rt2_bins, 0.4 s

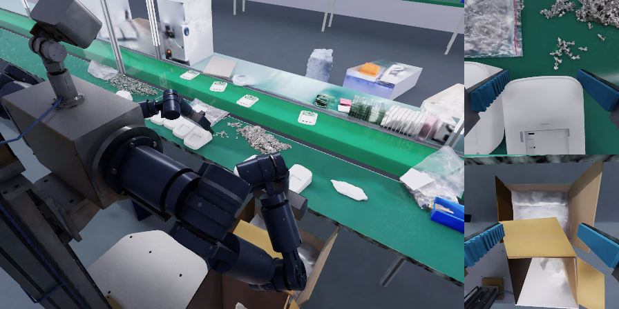R 313 -421 112, 30 2 -95, 0 -100 -2, 92. L 616 148 51, 57 -7 -82, -13 -99 0, 86. Camera -248 -624 856, 62 44 -65, 58 -82 0

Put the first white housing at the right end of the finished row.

0 128 128 128 128 128 128 1 129 128 125 128 128 128 56
